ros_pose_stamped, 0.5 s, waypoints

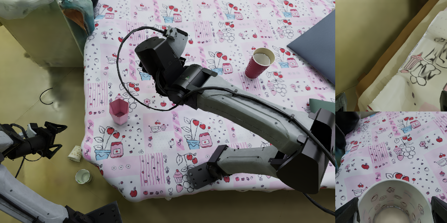R 363 -153 703, 84 -28 -47, -46 -83 -32, 71. L 371 279 350, 30 -58 -76, 51 -58 64, 92. Camera 5 19 1161, 35 -23 -91, -39 -92 8
right_pose: {position: {x: 0.3632, y: -0.1530, z: 0.7030}, orientation: {x: -0.808, y: 0.290, z: -0.513, w: 0.013}}
right_gripper: {position: 0.0705}
left_pose: {position: {x: 0.3707, y: 0.2791, z: 0.3503}, orientation: {x: 0.887, y: 0.306, z: 0.050, w: 0.343}}
left_gripper: {position: 0.0915}

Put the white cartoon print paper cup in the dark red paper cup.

right_pose: {position: {x: 0.3404, y: -0.2304, z: 0.7068}, orientation: {x: -0.794, y: 0.294, z: -0.527, w: -0.070}}
right_gripper: {position: 0.0690}
left_pose: {position: {x: 0.3762, y: 0.2864, z: 0.3016}, orientation: {x: 0.937, y: 0.200, z: 0.069, w: 0.279}}
left_gripper: {position: 0.0924}
